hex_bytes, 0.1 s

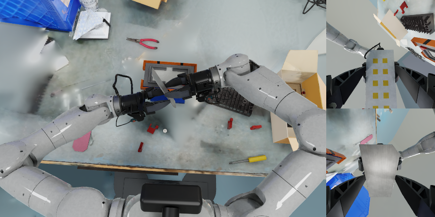R 14 719 308, -96 19 -20, 2 -66 -75, 70. L 13 744 286, 98 -14 14, -2 66 75, 83. Camera 1038, 0 95 31, 100 0 0

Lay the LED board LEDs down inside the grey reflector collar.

8038098097F7802807ABF7FB8027978008008000F9
